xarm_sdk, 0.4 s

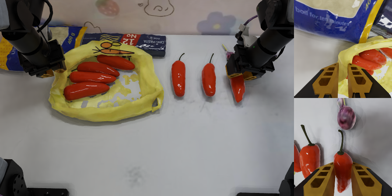R 357 -238 19, 6 28 -96, 2 -96 -27, 26. L 331 265 61, 23 -5 -97, 35 -93 13, 14. Camera -81 5 570, 54 2 -84, 2 -100 -1
right.set_servo_cartesian([356.7, -237.9, 19.5, -164.0, -3.5, 0.1])
right.set_gripper_position(241)
left.set_servo_cartesian([330.9, 265.4, 61.4, 172.4, -11.5, 21.9])
left.set_gripper_position(131)

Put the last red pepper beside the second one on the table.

right.set_servo_cartesian([362.6, -247.0, 21.5, -165.6, -4.8, 0.0])
right.set_gripper_position(219)
left.set_servo_cartesian([331.1, 265.3, 61.2, 172.4, -11.5, 22.0])
left.set_gripper_position(82)
